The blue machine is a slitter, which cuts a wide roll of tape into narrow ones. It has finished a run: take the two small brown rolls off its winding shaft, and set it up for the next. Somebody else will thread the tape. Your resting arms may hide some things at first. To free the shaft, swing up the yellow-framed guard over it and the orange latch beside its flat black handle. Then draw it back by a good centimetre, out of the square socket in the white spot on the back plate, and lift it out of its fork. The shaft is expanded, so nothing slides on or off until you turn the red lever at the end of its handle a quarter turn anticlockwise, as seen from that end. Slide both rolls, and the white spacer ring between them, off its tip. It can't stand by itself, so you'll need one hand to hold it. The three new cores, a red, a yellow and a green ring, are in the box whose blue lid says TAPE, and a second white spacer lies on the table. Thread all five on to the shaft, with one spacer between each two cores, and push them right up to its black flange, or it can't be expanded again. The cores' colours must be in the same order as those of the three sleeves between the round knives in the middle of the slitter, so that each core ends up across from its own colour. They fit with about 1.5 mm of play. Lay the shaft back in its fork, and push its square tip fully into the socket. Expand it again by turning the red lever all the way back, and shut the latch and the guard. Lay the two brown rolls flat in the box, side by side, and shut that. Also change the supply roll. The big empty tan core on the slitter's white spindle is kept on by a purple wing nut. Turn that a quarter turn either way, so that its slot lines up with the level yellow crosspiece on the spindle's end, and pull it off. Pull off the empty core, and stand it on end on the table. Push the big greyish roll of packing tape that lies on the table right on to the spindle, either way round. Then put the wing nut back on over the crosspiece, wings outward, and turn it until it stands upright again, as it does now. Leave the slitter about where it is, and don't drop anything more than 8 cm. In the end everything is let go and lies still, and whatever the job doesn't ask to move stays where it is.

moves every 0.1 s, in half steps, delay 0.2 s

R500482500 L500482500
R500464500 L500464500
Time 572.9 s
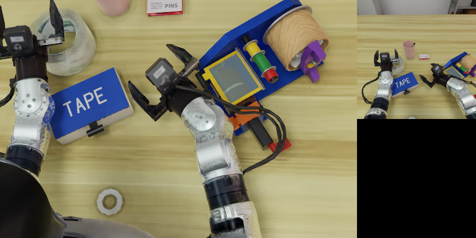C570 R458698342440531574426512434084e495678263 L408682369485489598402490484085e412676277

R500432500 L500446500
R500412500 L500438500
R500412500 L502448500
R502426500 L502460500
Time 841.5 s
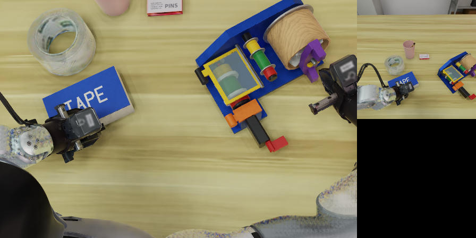C570 R529699335461551576411500455000e526648269 L434710320533582546463466586035e383645289

L501474488
L501476490
L502480494
L502480496
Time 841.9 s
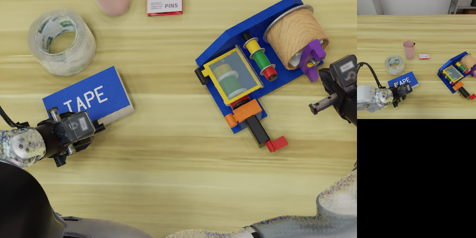C570 R529699335461551576411500455000e526648269 L433707318532583545463467587035e381643287

L502482506498500498500
L503484514496498496500
L499484528496494494500
L496482536494490494500
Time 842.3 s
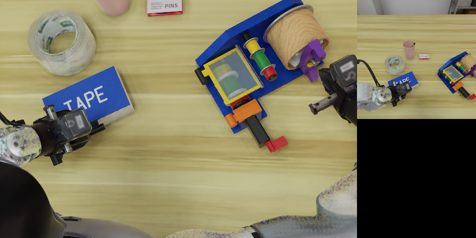C570 R529699335461551576411500455000e526648269 L433704319532584545463468587035e381640287

L495478556490486493500
L494476570487482489500
L495482558489486491500
L495484560489484491500
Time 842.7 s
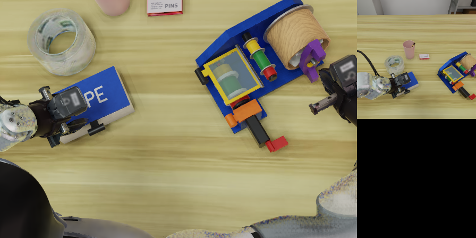C570 R529699335461551576411500455000e526648269 L431702326532585543457473586035e382638289

L496484568487482489500
L492484577487480489500
L488488575487478489500
L490490569489478491500
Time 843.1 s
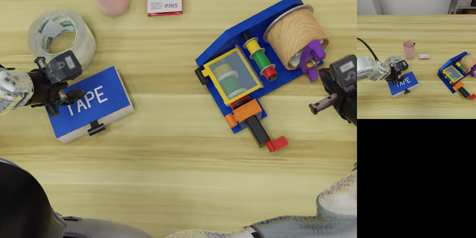C570 R529699335461551576411500455000e526648269 L430700337532586539447482583035e385638293

L489490563492480492500
L490490549494486494500
L490494541498488494500
L490496535500490496500
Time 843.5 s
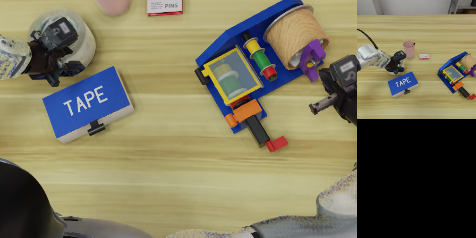C570 R529699335461551576411500455000e526648269 L429700347532588536437492577035e391638297

L494498530500492498500
L495498526500494498500
L495496524500494500500
L495496524502494498500
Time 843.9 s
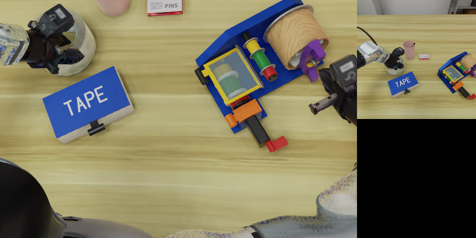C570 R529699335461551576411500455000e526648269 L428701352533588535432497573035e395639299

L495496524502494500500
L495496522
L497494514
L497492510
